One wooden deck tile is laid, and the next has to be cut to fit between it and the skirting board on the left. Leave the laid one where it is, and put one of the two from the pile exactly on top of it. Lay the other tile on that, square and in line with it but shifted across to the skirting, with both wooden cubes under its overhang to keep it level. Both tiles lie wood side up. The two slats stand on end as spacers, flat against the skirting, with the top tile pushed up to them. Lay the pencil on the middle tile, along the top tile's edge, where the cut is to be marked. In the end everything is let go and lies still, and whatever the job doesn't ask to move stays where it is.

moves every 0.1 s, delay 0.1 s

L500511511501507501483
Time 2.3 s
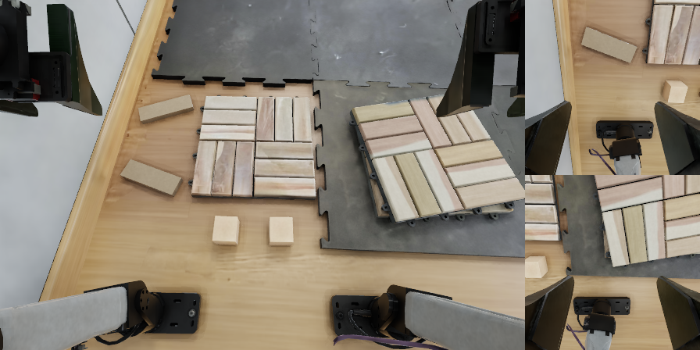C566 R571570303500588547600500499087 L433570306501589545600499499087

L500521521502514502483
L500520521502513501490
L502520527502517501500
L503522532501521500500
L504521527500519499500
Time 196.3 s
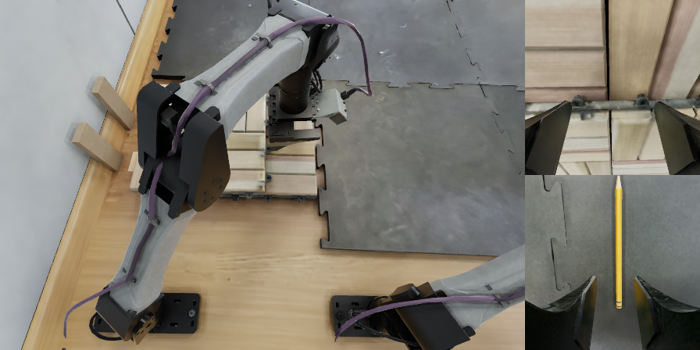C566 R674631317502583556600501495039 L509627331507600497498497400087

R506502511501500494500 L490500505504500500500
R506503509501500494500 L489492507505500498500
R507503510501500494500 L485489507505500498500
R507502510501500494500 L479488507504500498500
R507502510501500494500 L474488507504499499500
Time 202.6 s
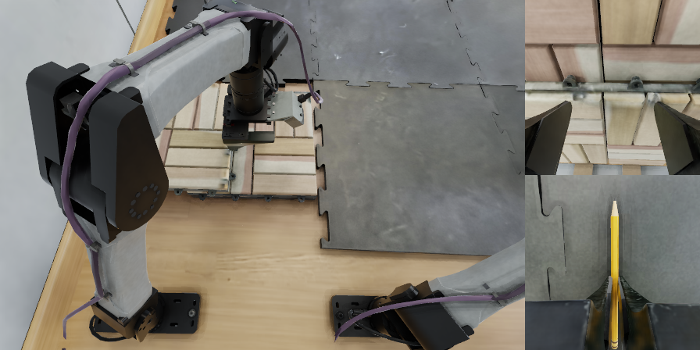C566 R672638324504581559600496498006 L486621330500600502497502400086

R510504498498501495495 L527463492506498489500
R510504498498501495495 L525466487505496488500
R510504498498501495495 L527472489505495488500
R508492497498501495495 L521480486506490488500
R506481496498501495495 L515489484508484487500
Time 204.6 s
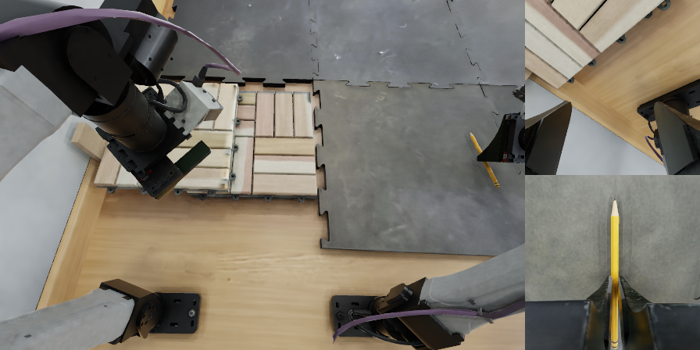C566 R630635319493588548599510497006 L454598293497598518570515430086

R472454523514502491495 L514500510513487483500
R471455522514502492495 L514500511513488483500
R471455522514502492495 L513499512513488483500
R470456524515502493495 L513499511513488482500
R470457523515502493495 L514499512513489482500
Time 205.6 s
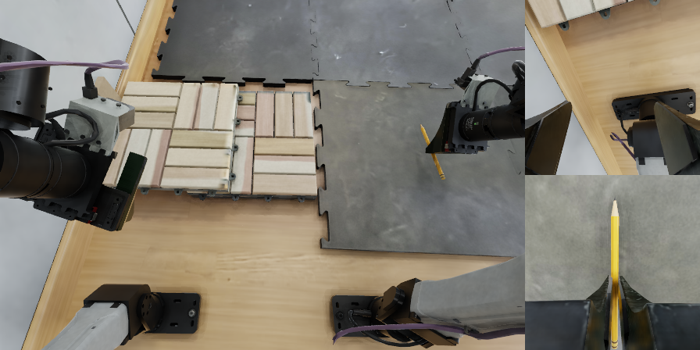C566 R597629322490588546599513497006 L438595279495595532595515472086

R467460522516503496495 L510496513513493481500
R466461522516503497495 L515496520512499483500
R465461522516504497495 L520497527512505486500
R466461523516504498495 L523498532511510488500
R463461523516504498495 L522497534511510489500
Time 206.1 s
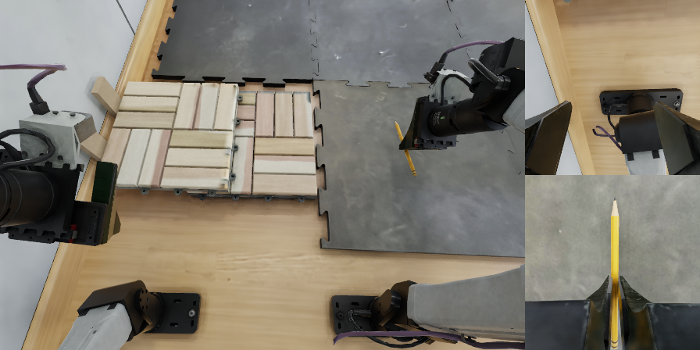C566 R580627323489588545599514498006 L434595272496594534599508489086

R463461523517504499495 L520496534512510490500
R463462522517504499495 L520496534512509490500
R462461522517504500495 L518496533512508491500
R461461523517504501495 L514495531512507493500
R462461523518504501495 L510495528510505494500
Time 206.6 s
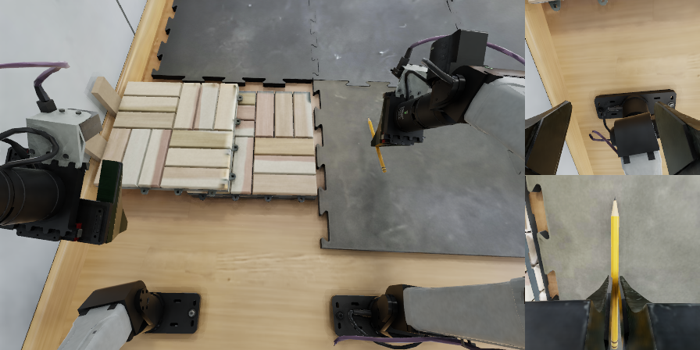C566 R563625324488589545599515498006 L437595274503593536599503485086

R460460523518504502495 L507496523509503496500
R459459524518505503495 L504496518508502498500
R459458524518505504495 L502496512506501499500
R458457526519505504495 L500497507504500500500
R457455528519505505495 L499498503
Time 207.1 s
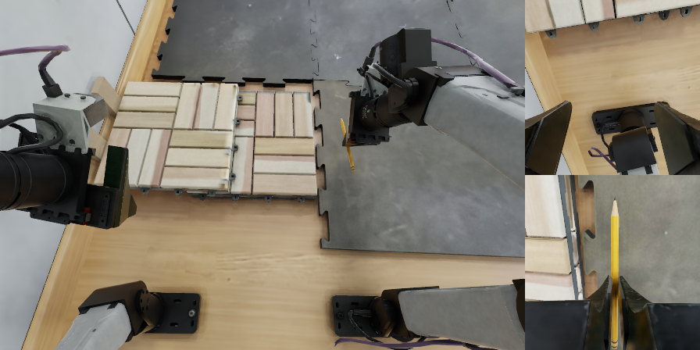C566 R547625324487589543599516497006 L440595280508591542598500481086

R457454530520504505495
R455454532520504506495
R453459531518504507495
R454462530517504507495 L499500498
R452465529517505508495
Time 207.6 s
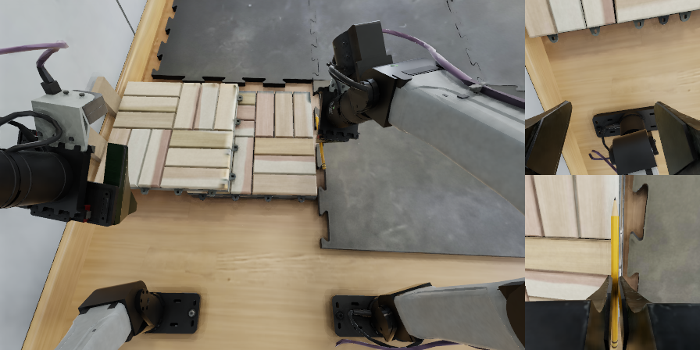C566 R533622325487588546599516497006 L440594281509590543598500481086

R451466528517505509495
R452466528517504509495
R451467529517504510495
R449469529517504510495
R452469528517504510495
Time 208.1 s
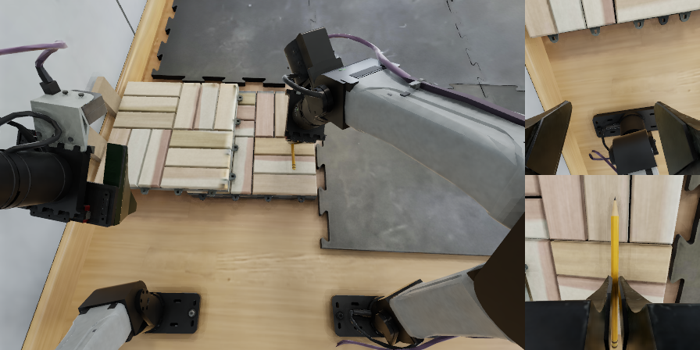C566 R516625326486588545598518496006 L440594281508590543598500481086

R452469528517504511495
R455468528517504511495
R457467528517504511495
R460466527517503511495
R469463526516503511495
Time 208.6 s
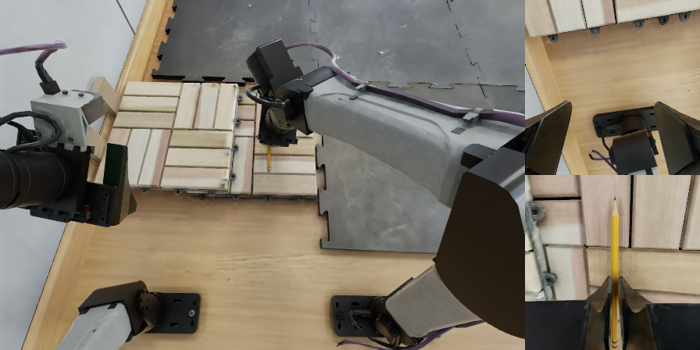C566 R505629327486588546598518496006 L440594281508590543598500481086

R471463526516503511495
R472463526516503511495
R470464525516502510495
R470465524515501510495
R471464525515501510495
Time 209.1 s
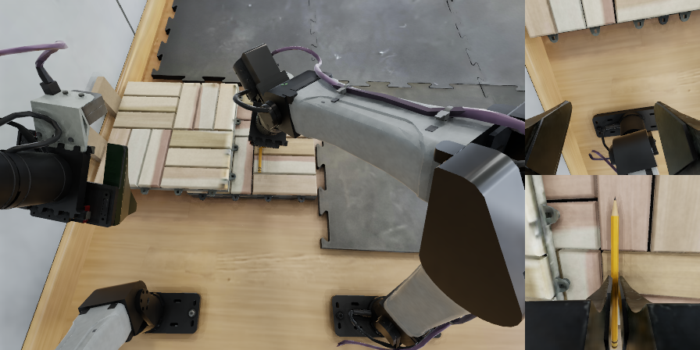C566 R500630327486587547598519494006 L440594281508590543598500481086

R472465524515502511495
R473466523515502510495
R474466522515501510495
R476466522514501510495
R477466521514501510495
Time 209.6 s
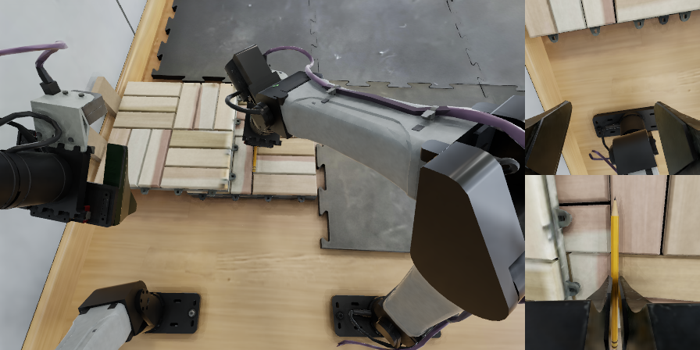C566 R497630328486586549598519494006 L440594281508590543598500481086

R478466521513501510495
R479466521513501510495
R479466521513500510495
R481468519512500509495
R486473516511500508495
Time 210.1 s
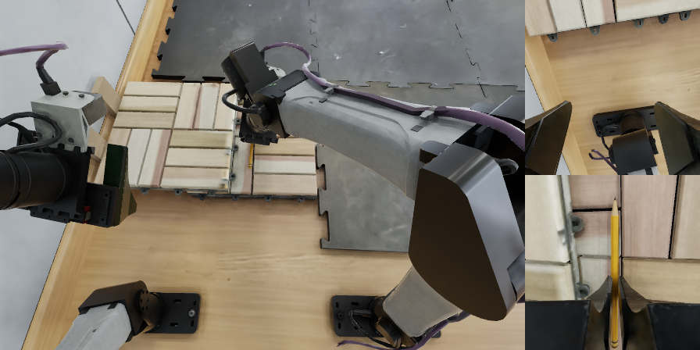C566 R494628330484584552597522495006 L440594281508590543598500481086

R491478512508501506495
R496483507506501504495
R499485504504500503495
R500488502503500502495
R500493500
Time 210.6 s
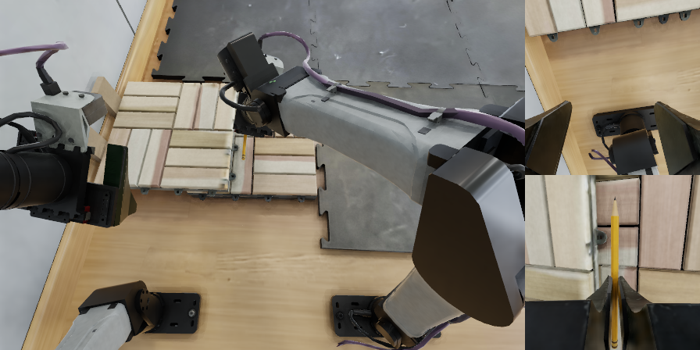C566 R491623333479579558596528496006 L440594281508590543598500481086

hold
R501504499
R502504499
R502504499
R502504499
R501504499
R501504499
R501504499
R501504499
R501503499
R499509498
R496515498
R496515498
R495519498
R495523497
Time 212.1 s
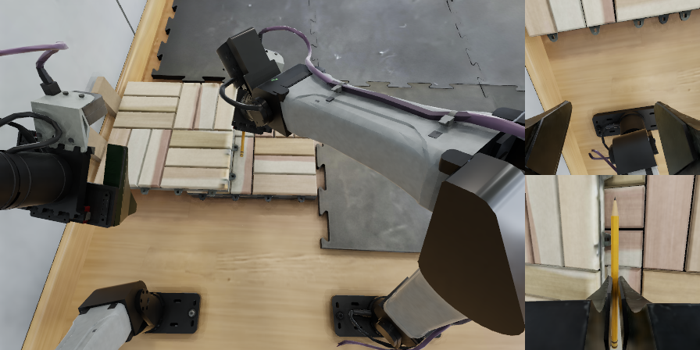C566 R490621334478577560595530497006 L440594281508590543598500481086

R495527497498500498495
R496528496497500498495
R496527496497501498495
R497523497497501499495
R496522497
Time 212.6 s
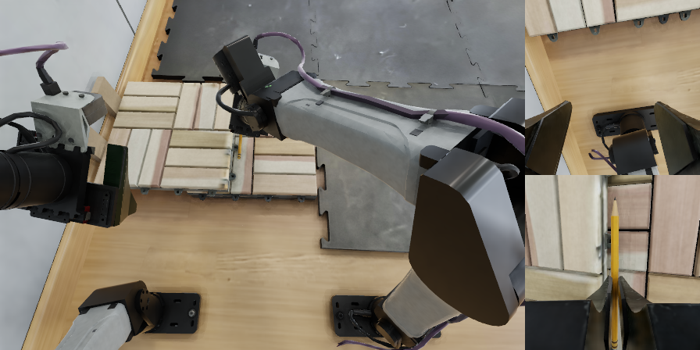C566 R488624334478577560595530498006 L440594281508590543598500481086

R496522496
R496520496
R498519496
R499517496
R500517497
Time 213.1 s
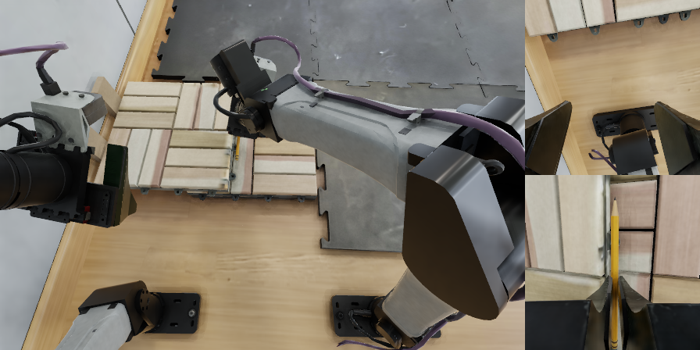C566 R487626334477577560595530497006 L440594281508590543598500481086

R500517496
R500517496
R501516496
R501510497
R500504499
hold
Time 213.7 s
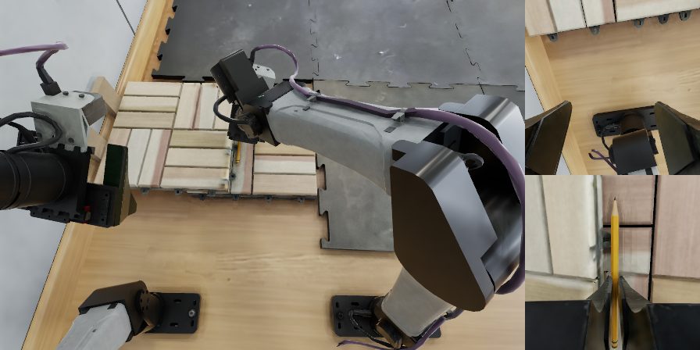C566 R487630333479579558596529496006 L440594281508590543598500481086

hold
hold
hold
R501500500500500499514
R500500500500500499510
R500500500500500499508
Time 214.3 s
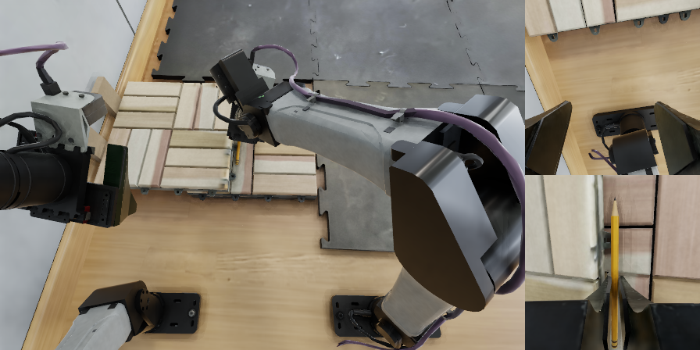C566 R487630334479578559596529496011 L440594281508590543598500481086

hold
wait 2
R502495496
R503489493
R504482490
R506475487
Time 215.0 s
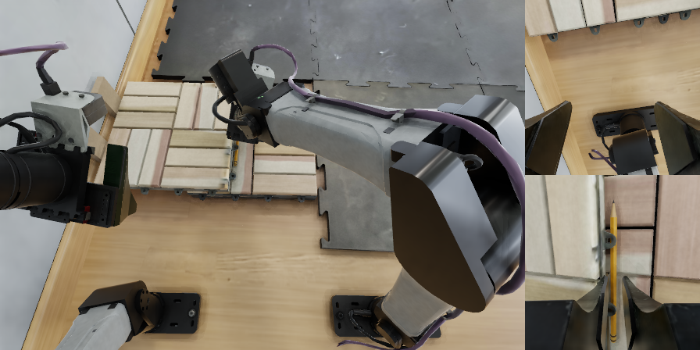C566 R487630334479578559596529496014 L440594281508590543598500481086

R507462483
R507449483
R509438484
R512431485503500503500
R523440483502500500500
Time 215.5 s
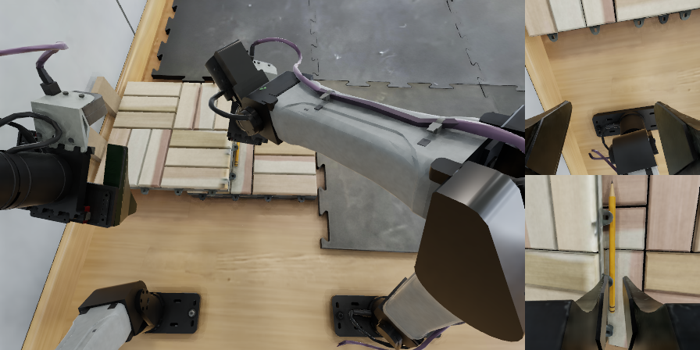C566 R489622328481581556597526496015 L440594281508590543598500481086

R533452480500500498500
R536464481498499496500
R541470481498499495500
R545473479497498494500
R542475478497497494500
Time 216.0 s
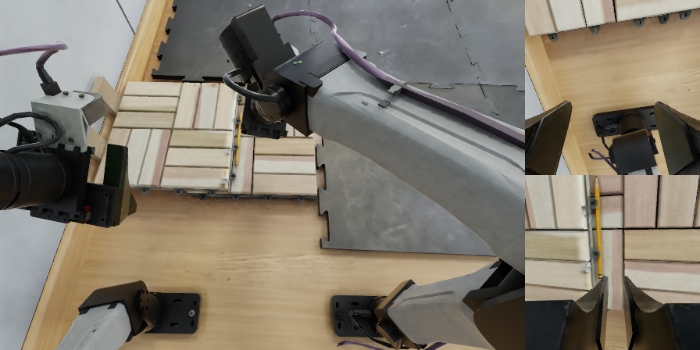C566 R499609322484582556597523495015 L440594281508590543598500481086

R544477475496496494500
R544480472495496493500
R542483472495496494500
R542483471495495494500
R543483470494495494500
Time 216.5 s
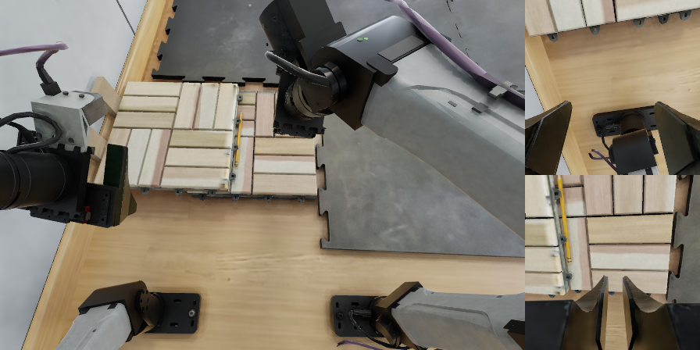C566 R514602317490584553599515494015 L440594281508590543598500481086

R540483471494495495500
R540483470494495495500
R539482470494494495500
R536482471495494496500
R526485476496494497500
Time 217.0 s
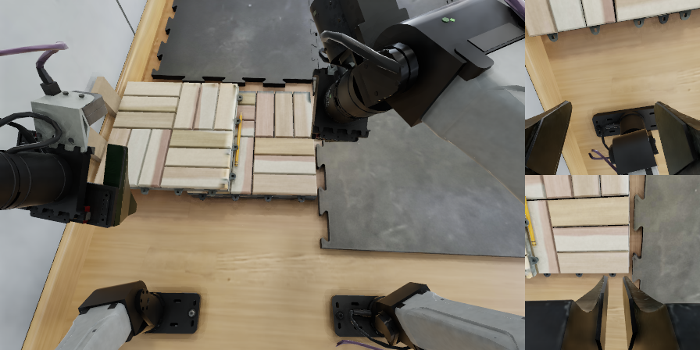C566 R529597310497587548600507494015 L440594281508590543598500481086

R520485478497495498500
R518485481497495499500
R518484482498496500500
R516482484499496500500
R512481485501496501500
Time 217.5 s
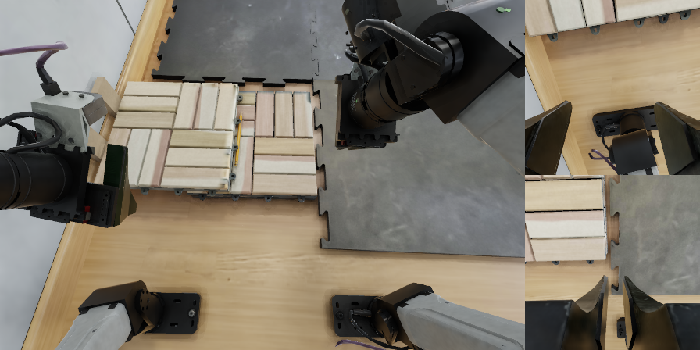C566 R537596306501590543600501495015 L440594281508590543598500481086

R510481487501496501500
R510481488501496502500
R510482488501496502500
R509482488501497502500
R506482489502497502500
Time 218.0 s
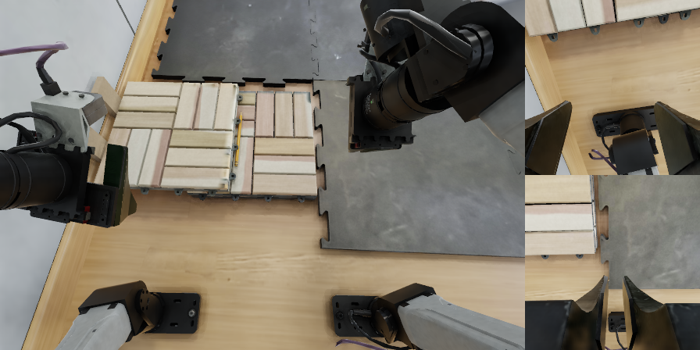C566 R541595304503591541600498496015 L440594281508590543598500481086

R504483490502497503500
R502484492502497503500
R502485492502497503500
R500485493503497503500
R500485493503497503500
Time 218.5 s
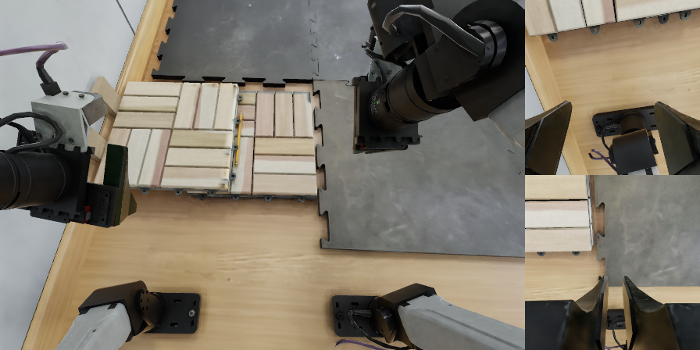C566 R542594303503591541600498497015 L440594281508590543598500481086

R500487494503498503500
R500492496
R500498498
hold
hold
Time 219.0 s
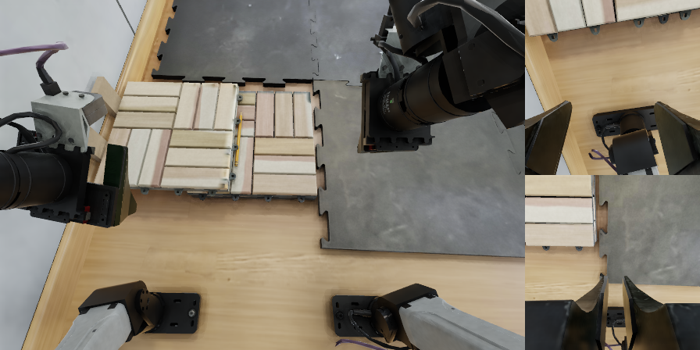C566 R542590301500590544600501499015 L440594281508590543598500481086

hold
hold
hold
hold
hold
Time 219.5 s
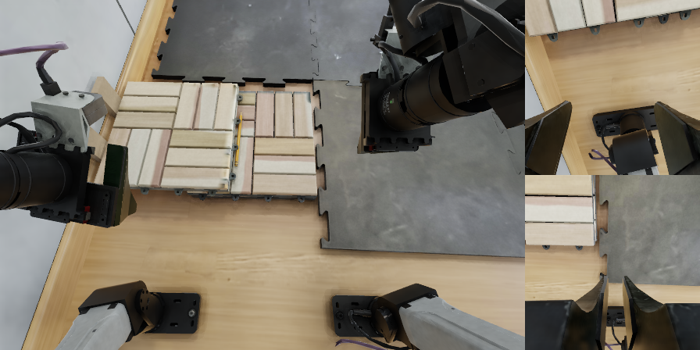C566 R542590301499590543600501499015 L440594281508590543598500481086

hold
hold
hold
hold
hold
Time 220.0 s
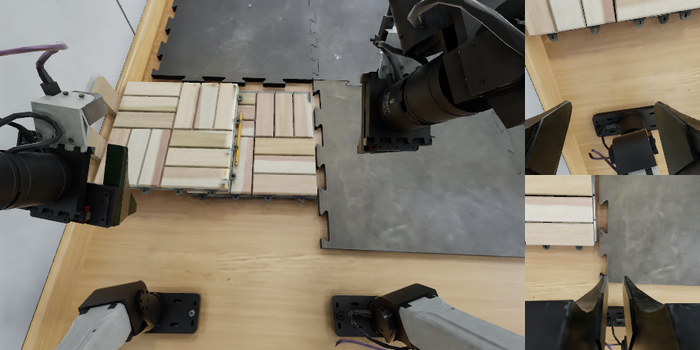C566 R542591301500590543600501499015 L440594281508590543598500481086

hold
hold
hold
hold
hold
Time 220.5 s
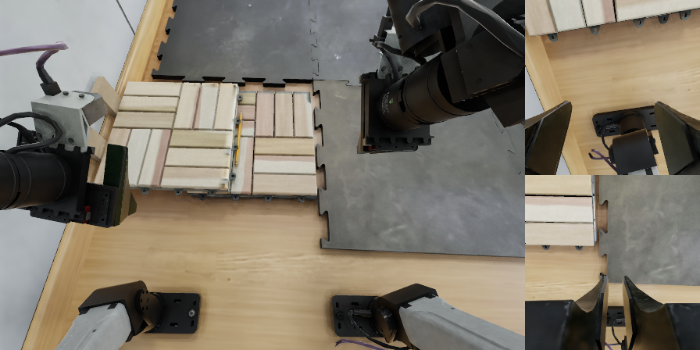C566 R542591301500590543600501499015 L440594281508590543598500481086

done
